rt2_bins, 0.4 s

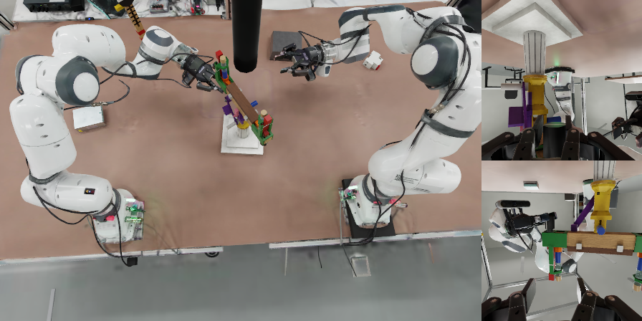R 460 -172 294, -30 94 15, -95 -30 -3, 54. L 422 48 218, -59 -77 -24, 79 -61 2, 28. Camera -177 11 1164, 29 -1 -96, -6 -100 0

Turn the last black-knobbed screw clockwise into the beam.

0 128 128 128 128 128 128 90 128 128 128 127 128 199 255
